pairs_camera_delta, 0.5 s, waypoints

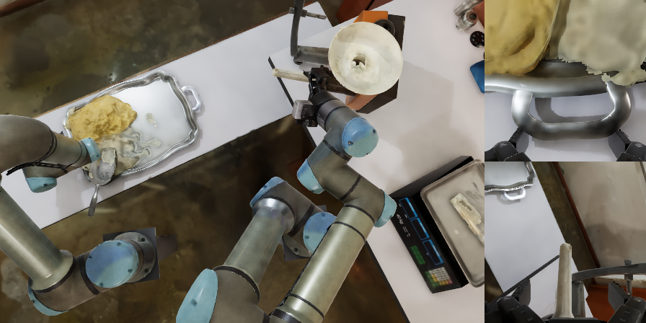R 169 -204 1027, -26 -53 81, 13 -85 -51, 87. L -675 -13 1379, -7 17 98, 39 91 -13, 87. Camera 1407, 6 -17 -98

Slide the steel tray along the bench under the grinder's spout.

R: position x=+0 y=+0 z=+0 rotation rx=+0.0 ry=+0.0 rz=-0.1 grip=+1 | L: position x=+8 y=-2 z=+5 rotation rx=+0.0 ry=+0.2 rz=+0.1 grip=-1
